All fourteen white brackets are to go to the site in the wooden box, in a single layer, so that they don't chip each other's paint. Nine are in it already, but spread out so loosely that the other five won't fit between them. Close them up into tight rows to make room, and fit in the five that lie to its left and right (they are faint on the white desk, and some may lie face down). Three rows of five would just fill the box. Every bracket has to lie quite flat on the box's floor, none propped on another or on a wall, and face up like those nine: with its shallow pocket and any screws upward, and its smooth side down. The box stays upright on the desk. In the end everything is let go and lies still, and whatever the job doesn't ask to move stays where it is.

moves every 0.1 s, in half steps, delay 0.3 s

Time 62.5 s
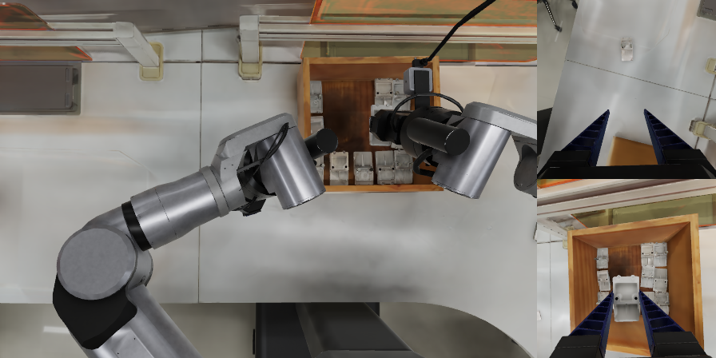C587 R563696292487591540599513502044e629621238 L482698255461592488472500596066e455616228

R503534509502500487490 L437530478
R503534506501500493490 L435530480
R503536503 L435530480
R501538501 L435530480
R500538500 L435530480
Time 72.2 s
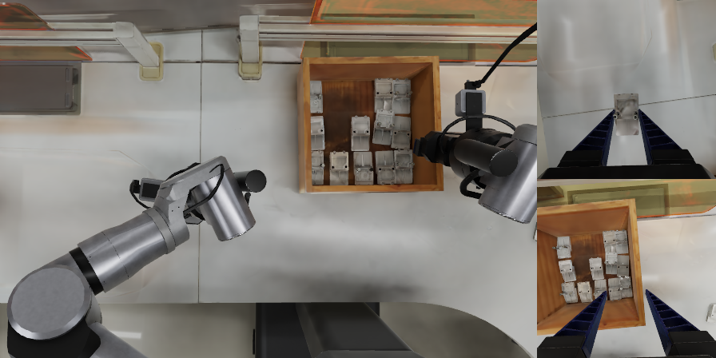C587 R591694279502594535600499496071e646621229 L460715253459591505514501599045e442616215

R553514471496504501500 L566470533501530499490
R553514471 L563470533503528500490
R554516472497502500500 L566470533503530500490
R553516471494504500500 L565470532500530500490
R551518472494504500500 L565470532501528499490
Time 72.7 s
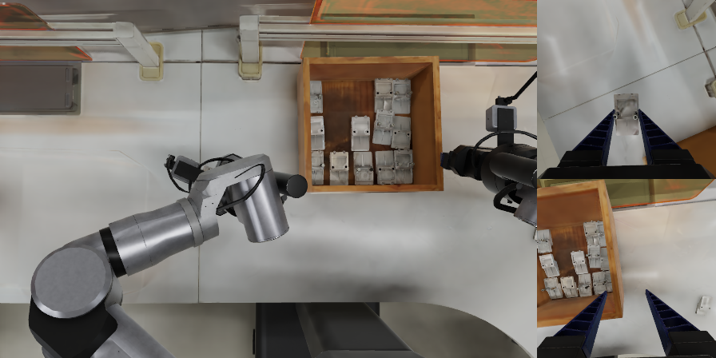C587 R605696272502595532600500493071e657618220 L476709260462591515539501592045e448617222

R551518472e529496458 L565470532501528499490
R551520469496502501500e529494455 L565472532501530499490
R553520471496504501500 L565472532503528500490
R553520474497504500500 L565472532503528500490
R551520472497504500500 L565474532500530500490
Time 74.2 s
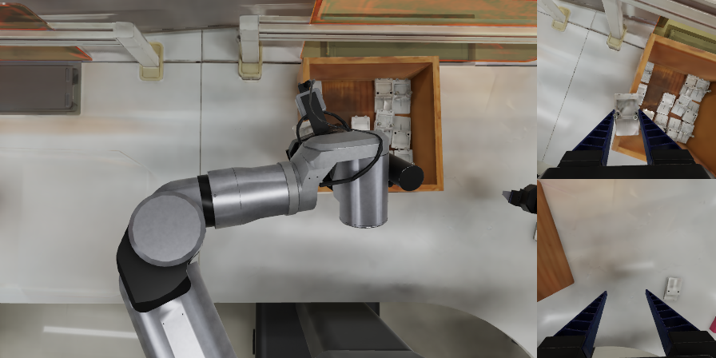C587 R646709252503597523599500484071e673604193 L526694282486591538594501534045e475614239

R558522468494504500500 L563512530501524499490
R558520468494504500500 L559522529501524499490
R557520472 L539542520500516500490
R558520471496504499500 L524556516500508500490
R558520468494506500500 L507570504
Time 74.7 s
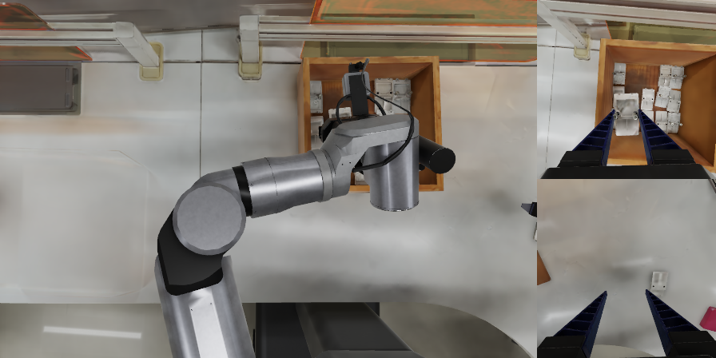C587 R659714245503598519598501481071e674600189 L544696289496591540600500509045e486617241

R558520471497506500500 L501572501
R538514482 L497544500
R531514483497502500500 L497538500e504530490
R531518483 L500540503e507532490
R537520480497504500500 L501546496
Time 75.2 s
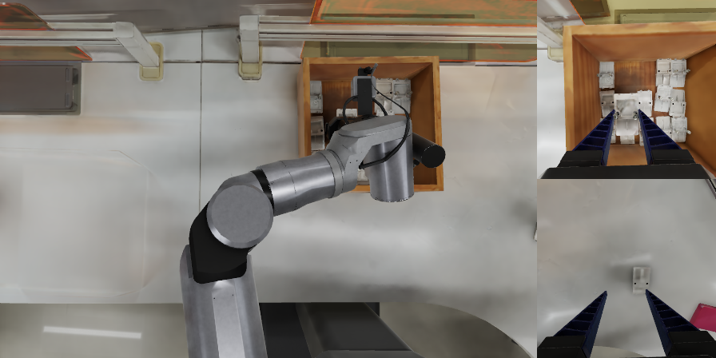C587 R673718238504599517597500478071e675598186 L548711291499591540600500502045e492625241

R520512486 L501522501
R513514493 L499520501
R509518494 L499520501
R509520492497502500500 L499524499
R509516494e503520494 L500518500
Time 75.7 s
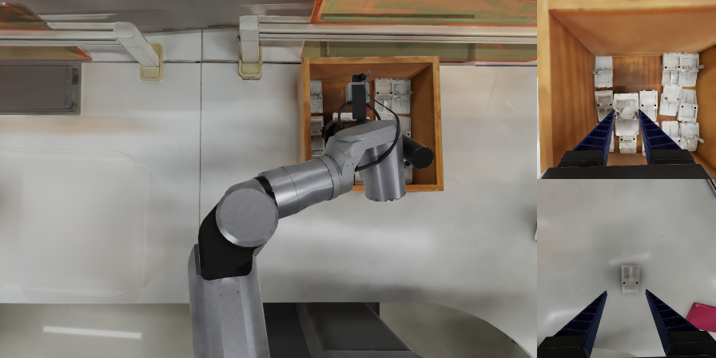C587 R679721235503599515597500476071e675600186 L548719292499591541600500502045e494631239

R509512494 L500514500
R507510496 L499512501
R507510496 L500512500
R506512497 L500510500
R506512497499502499500 L501510501
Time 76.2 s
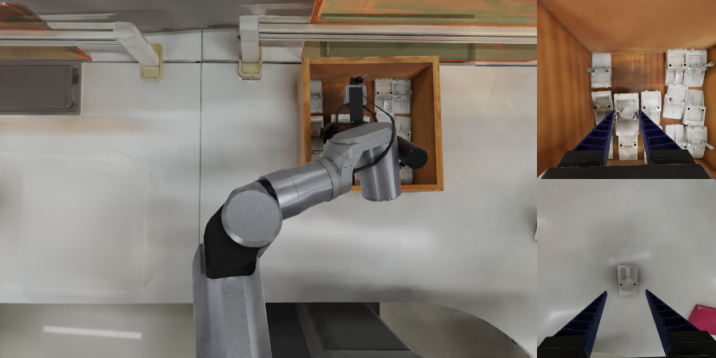C587 R680725234503599514597500475071e675604186 L548724292499591540600500502045e495633238

R503508497 L501506501
R503504497
R503502497
hold
hold
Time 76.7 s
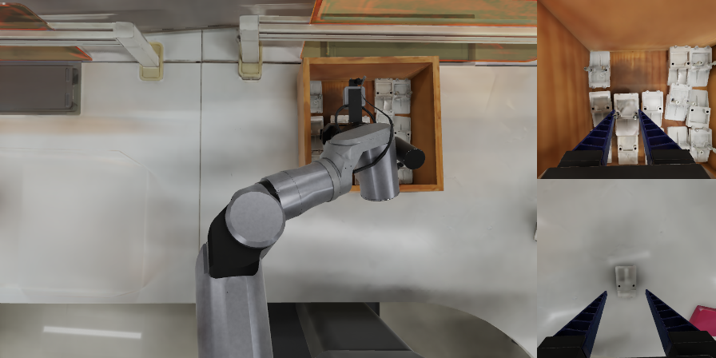C587 R681727234504599514597500475071e675605186 L548726292499591540600500502045e496635237

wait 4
L500512500
L500520503
L499522501
L499512501
L499510499
L499512499
L499516499
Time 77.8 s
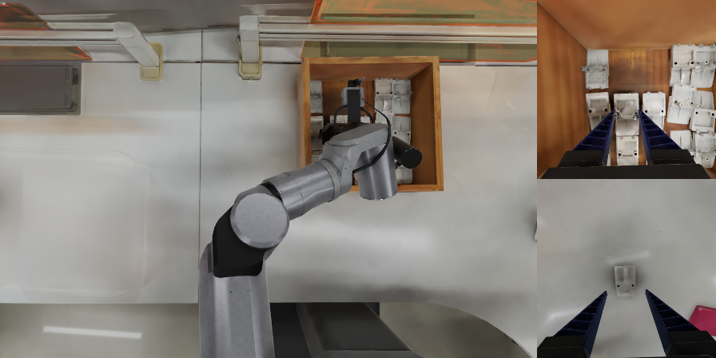C587 R681727234504599513597500475071e675605186 L548729292499591541600500503045e497636237

L500516500
L500514500
L499508499500500500514
L499502499500500500507
hold
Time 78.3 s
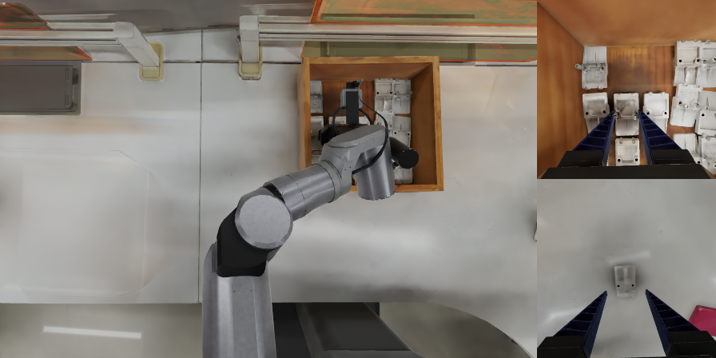C587 R681727234504599513597500475071e675605186 L548732292499591541600500503045e499638236

hold
hold
hold
hold
hold
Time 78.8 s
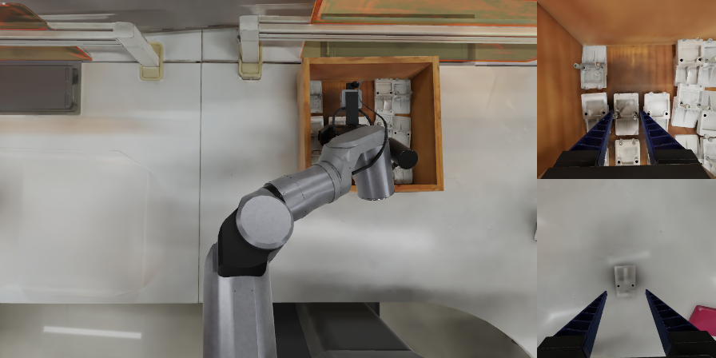C587 R681727234504599513597500475071e675606186 L548733292499591541600500502051e498637236

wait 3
R501510507 L500474500
R503522514500502500500 L500446500
R503522511 L504426504503502500505
R503518506 L507424501501502499505
R501514501 L507432501
R500514500 L507430504501500499509
R500514500 L504428501501500499508
R499514501 L506428503501502499505
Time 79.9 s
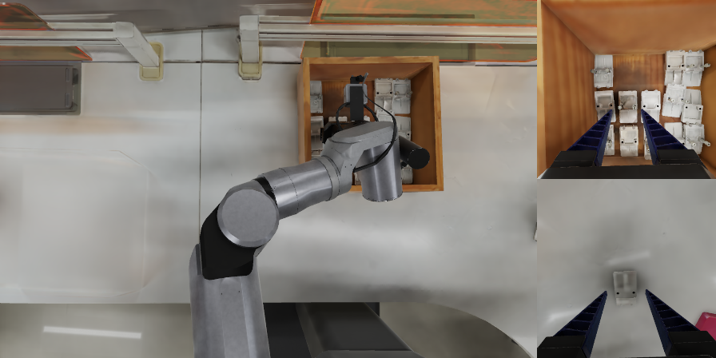C587 R682732235504599513597500474071e675611187 L547720291499591540600500502055e494631239

R500508503 L506454503e494490503
R500506503 L506462503501502501508e499494501
R500506503 L503466497500500500508
R500506503 L506462500
R500504503 L503468503
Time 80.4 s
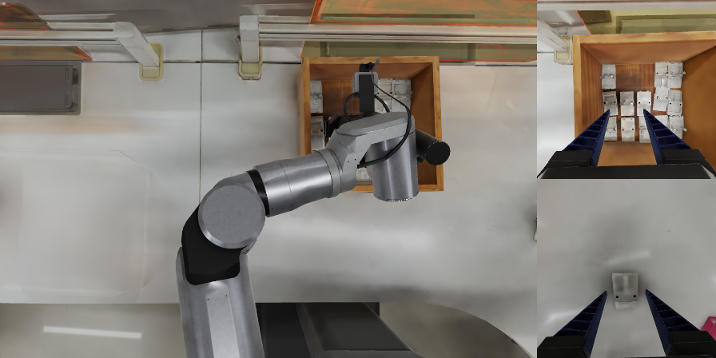C587 R682735235504599513597499474071e674613187 L548705292499591541600500502065e490624241

R500504503 L503474503
L501480501
R500502503 L501482501
L504484501
R500502503 L503484503
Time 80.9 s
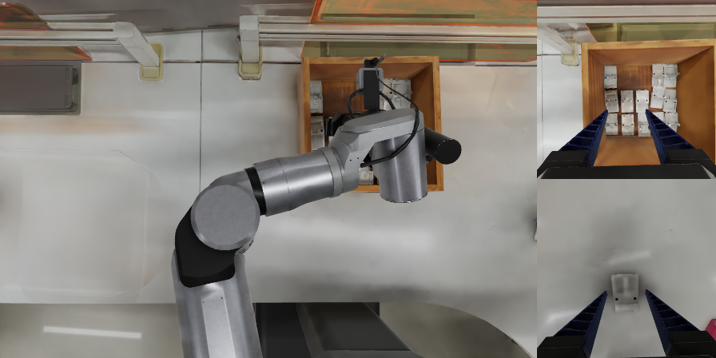C587 R682736235504599513596500474071e674615188 L548698292499591541600500502071e490622241

R500502503 L501484501
L501484501
L504490501
L504494501
L501496501
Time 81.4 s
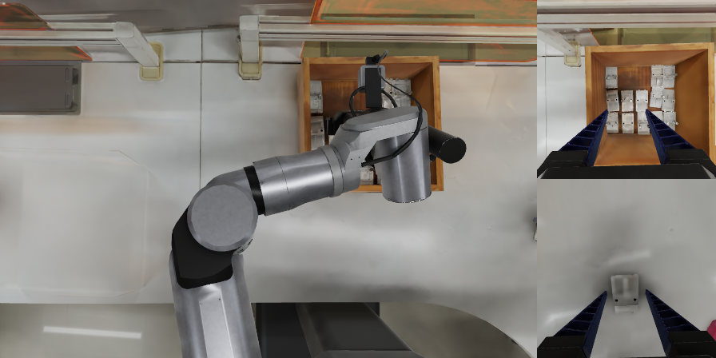C587 R682737235504599513597500474071e674615188 L548695292499591541600500502071e489620242

L501496501
L501496501
hold
hold
hold
hold
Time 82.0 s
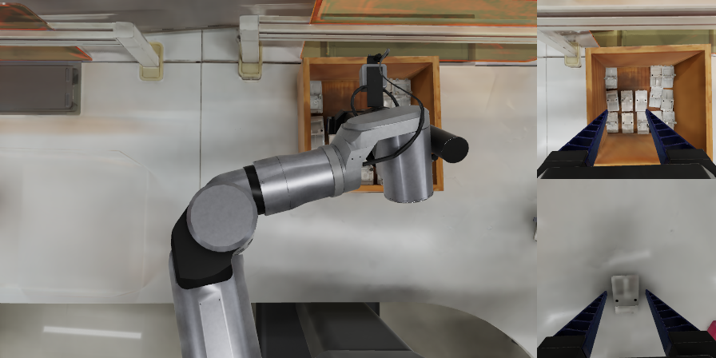C587 R682737235504599513597500474071e674615188 L548694292499591541600500502071e489620242

R500500500500500500460
R500500500500500500460
R500500500500500500470
R500502500499500501484
R500502500499500501484
R499500499500500500484
R497470497 L500498494501500490500
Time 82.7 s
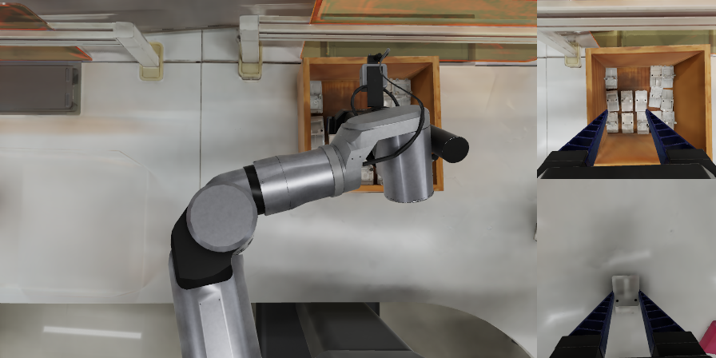C587 R682737235504599513597500474044e674615188 L548694292499591541600500502071e489619242

R494442497 L500494489503500480500
R499454501 L499498490502500487500
R476462507503498509490 L501500490501500490500
R460452508503498517490 L503498489504500484500
R463446514504496516490 L497498489503500483500
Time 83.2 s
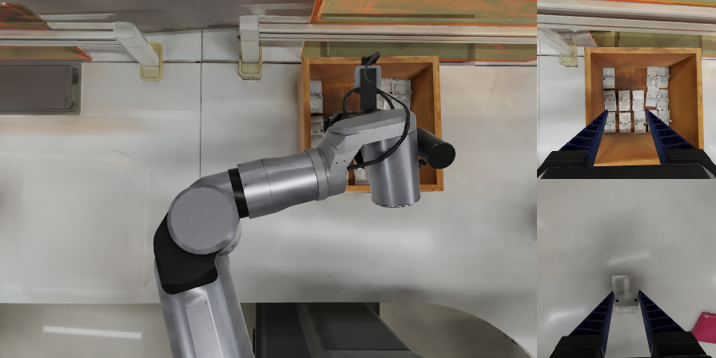C587 R682730235504599513597499474044e675609187 L548693291506590542600493502071e483620241

R456454515506496517490 L500498489502500484500
R445458515506496520490 L500498492503498486500
R442458518506496520490 L500500489503500486500
R460470511503498514490 L500500492501500490500
R460470511504498516490 L499500493500500489500
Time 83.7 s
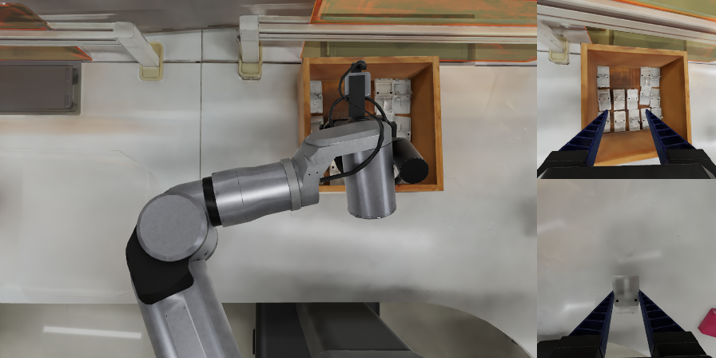C587 R672719238490598516596514477044e675601185 L548692289517588545598480502071e475621238

R448464512504496521490 L500498492502500487500
R442458518504496521490 L496498490503498486500
R460470511503498514490 L503498492501500490500
R460470511504496516490 L500500492500500489500
R448464512503496520490 L501498490502498484500
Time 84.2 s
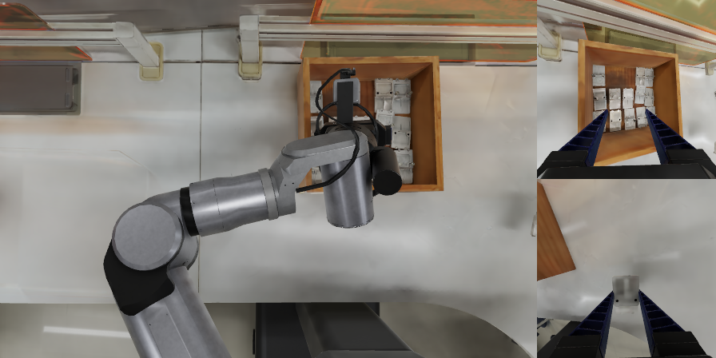C587 R659710242473594520593531480044e675597185 L548691287526584547595469501071e468623235

R442456518504496521490 L496500490503498486500
R462470512503496514490 L500500492501500490500
R460474511503496514490 L499498490500498486500
R446468514504496521490 L499494487503498480500
R438462519505496523490 L497496483503498477500
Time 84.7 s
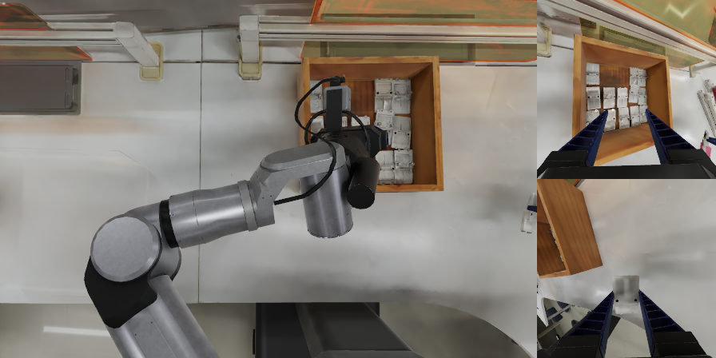C587 R646702245457588522587546484044e675595185 L548690285535580548591459501071e461625230

R436466518504496521490 L499496482502498476500e464528457
R432468519504496524490 L497496483502498476500e465530456
R432470519504496524490e503538500 L499496484503496475500
R433474521503496523490e503544500 L499494484504496476500
R433476521504496524490 L499496482503498477500
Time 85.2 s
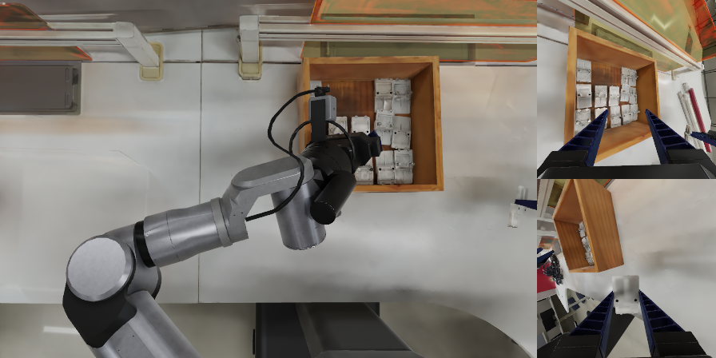C587 R632694249442578523578562488044e675597185 L548687282549571551582443501071e453629222

R433478521504496524490 L497496483502498476500
R433480521503496523490 L496496484502496476500
R431482521503496523490 L494496483500496477500
R431484521503496523490 L497496483502496476500
R432486519503496523490 L496496484502496476500
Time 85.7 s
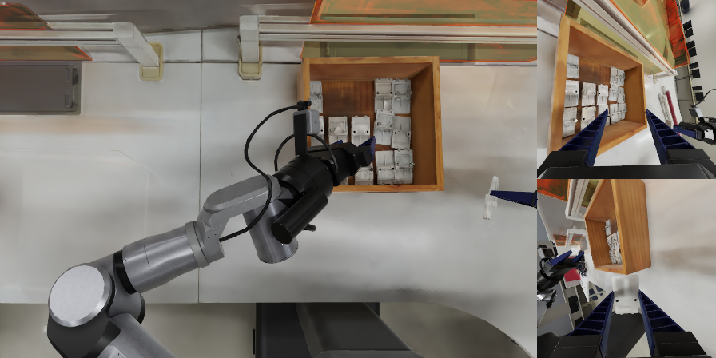C587 R615688254426563522563577492044e675608186 L548685278562556555567426500071e446634212

R431486521503496523490 L496496482499496476500
R429486519503496523490 L496494484502496476500
R431486518503496523490 L494498486502496476500
R432486519501496524490e472566520 L494500486500496477500
R432486519501496524490e467568521 L496498487500494477500
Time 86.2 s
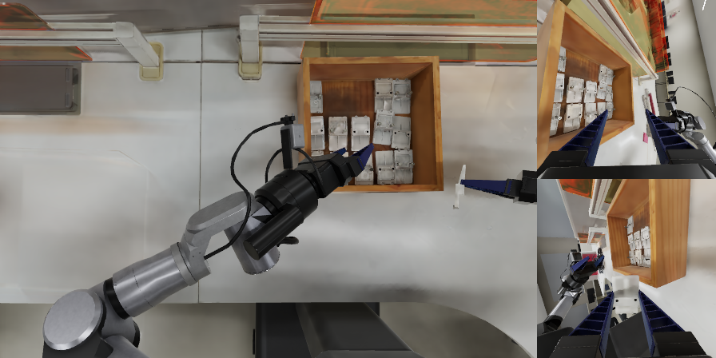C587 R597685259414547521547588496044e672622191 L548682275571541558550413500071e442639201

R433484524503496523490 L497496486499494476500
R435486522503496523490 L494496486499496476500
R432488519501496521490 L493496487500496477500
R432488519500496523490 L494498486500494477500
R460490511500498514490 L496502490500496486500
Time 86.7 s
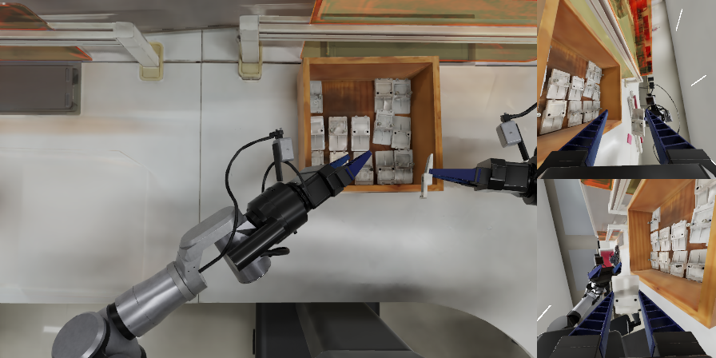C587 R579682264406527518528596499044e664637197 L548680271576524560530404500071e442646190

R467492510500498511490 L496504493500498489500
R462490512500498514490 L497498491500498486500
R456490512501496516490 L497502489497496486500
R477496508500498508490 L499504493499498493500
R482494507500500506490 L497502494500498494500
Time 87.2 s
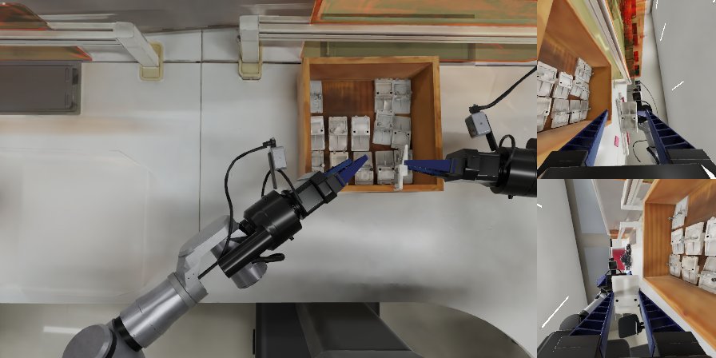C587 R566679267402513516513599499044e656646202 L547678269577510563514401499071e444650184

R480494506501500507490 L497502494499498493500
R477494505500498508490e475520505 L497504494499498493500
R484496504499498507490 L499502496499500493500
R489492508 L499502496
R490494507501500504490 L500504497499500496500
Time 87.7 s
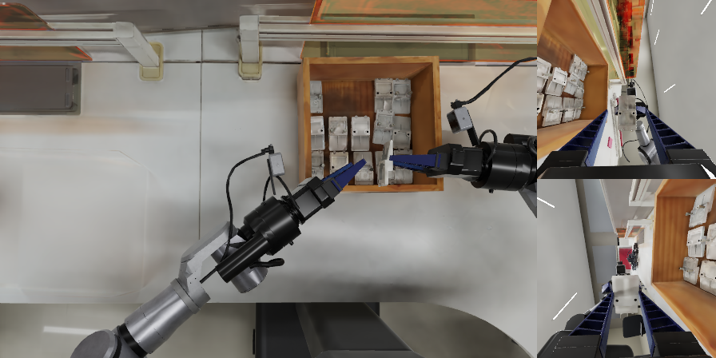C587 R559678269401505514505600500044e650650205 L546677267577505564506400500071e445652181

R489494506 L500502497
R490494504500500506490 L501502496499498496500
R490494504 L500502494
R494496503 L499502496
R499496501
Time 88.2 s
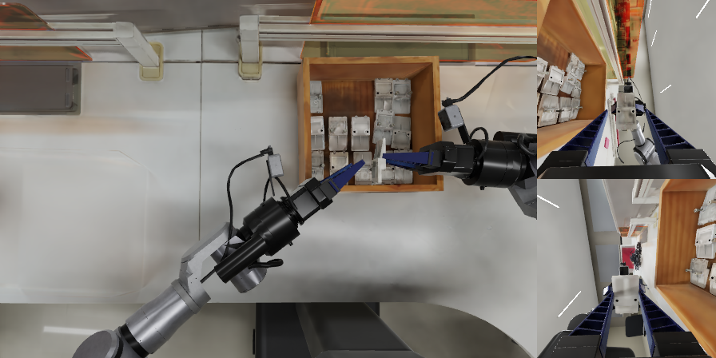C587 R555678270401502513502600500044e646653207 L546677267577502564502400500071e445652181

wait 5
L514500497500500497500
L523500495
L524504493
L514504494
L514502497
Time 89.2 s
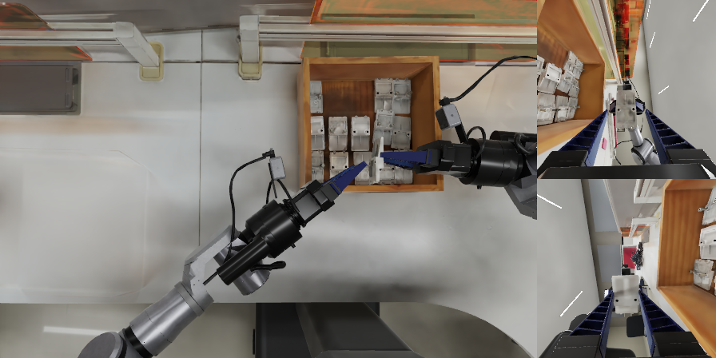C587 R554677270401500513500600499044e645653207 L548677266576500565500400500071e447654180

L516502499
L516502499
L516500499
L517500500
L514500500
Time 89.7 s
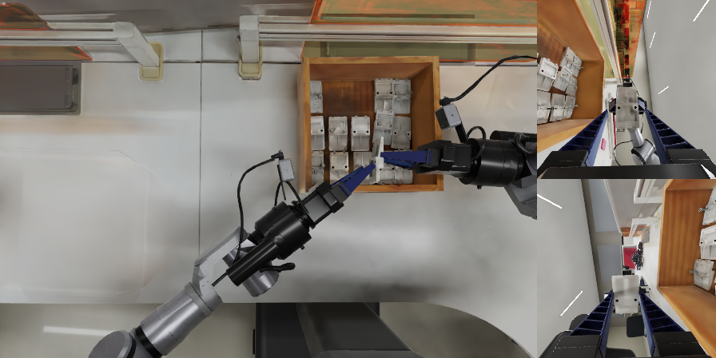C587 R554677270401500514500600500044e645653207 L552677265576500565500400500071e449657179

L507500499500500500460
L503502500500500500460
L501502499500500500470
L501502499500500500484
L500502500500500500484
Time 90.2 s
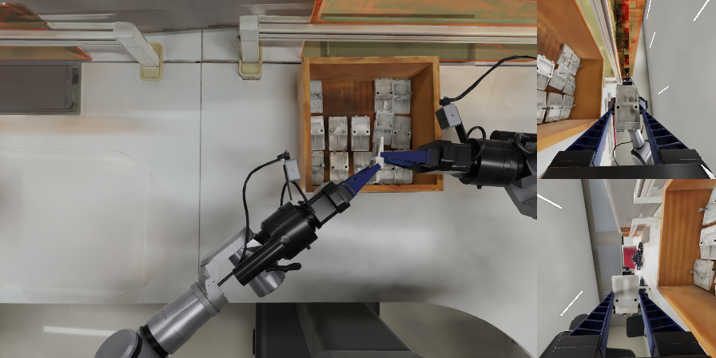C587 R554677270401500514500600500044e645653207 L554677265576500565499400500052e451658179

L500502500500500500484
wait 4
R500500500501500501518
R500500500501500501518 L500500500500502503490
R517502497500500497514 L490500490499502510490
R535504496500500494500 L480494483501500516490
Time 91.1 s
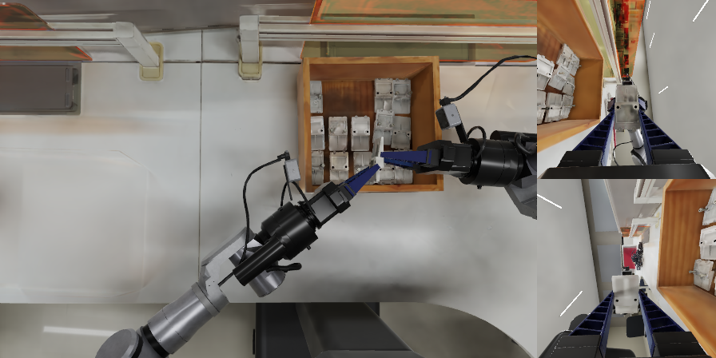C587 R554677270401500514500600500046e645653207 L554677265576500565499400500045e451658179

R542502495500500494500 L479500496501500527490
R541500493500498494500 L482506513501500535490
R541502493500498492500 L490502532503500537490
R542502495500500492500 L498502541503500537490
R542504495501500493500 L501502547504500538490
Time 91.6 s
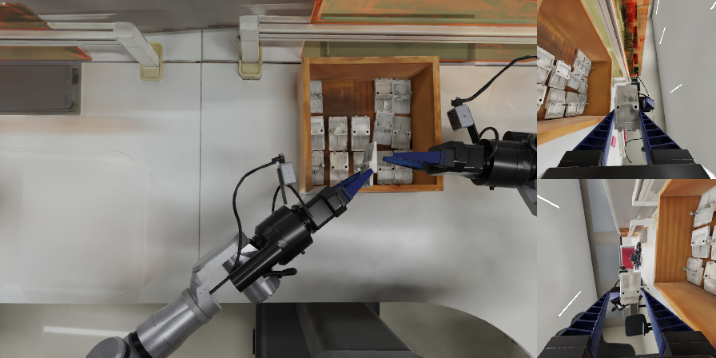C587 R561677269401503513503600500061e648651206 L551680264575513565516401502045e448655179

R544504496500500492500 L501502547503500540490
R544506499501500490500 L501502547503502540490
R542506500500500489500 L504504544503502537490
R542510500502500487500 L502506545501500538490
R544510502502500487500e514488494 L501508547500500540490
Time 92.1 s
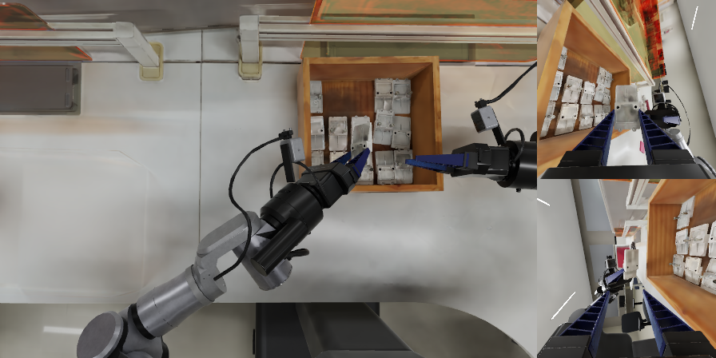C587 R572678269401510513510599500061e654646204 L549683274565539565550413502045e448653191

R542512506500500486505 L501506547501502538490
R544512507502502484505 L501508547501502538490e549488570
R542512509503502483500 L501510547500500540490e556490565
R541514507500500483500 L501510547501500538490
R540514512500500483500 L498510547503500540490
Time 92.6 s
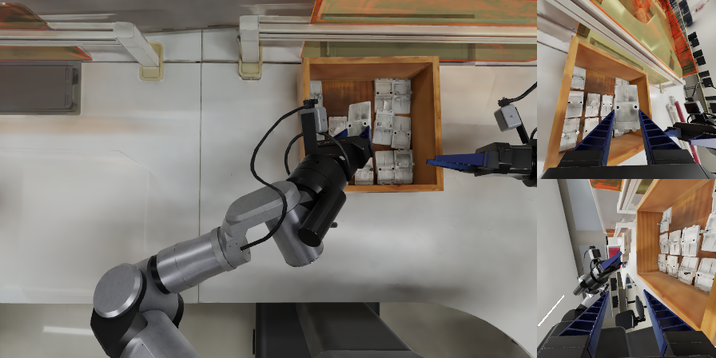C587 R582680269403521513521598500064e658642204 L549687286548559565577436501045e456648211

R541516510502500482500 L497510545500500540490
R540518512500500480500 L500510548500500540490
R540518512500500480500 L497514548500498540490
R540518512500500480500 L495528547500498540490
R540518512500500480500 L494538548501500538490
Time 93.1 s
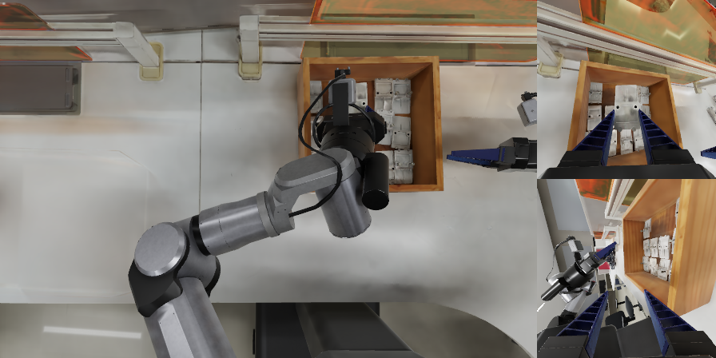C587 R592683272408535514536593500066e661636205 L548691297524573564595468501045e472644226

R540518512502500482500 L494552537501500530490
R540516512502500482500 L493560527500498520490
R541518510500500480505 L494568514499498510490
R541516513502500479505 L496568510
R524512507502500487500 L494544503
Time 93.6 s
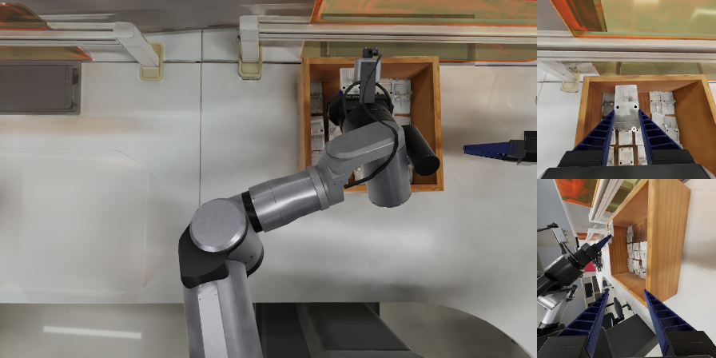C587 R602687275415550515551586501066e662631207 L548701307501577564600497502045e490641234

R521510507501500490500e496502504 L494538500e507520487
R525514506500500489500 L497540503
R525508509500500489500 L496548499
R514504506501500493500 L496524501
R513506504500500494500 L497520500
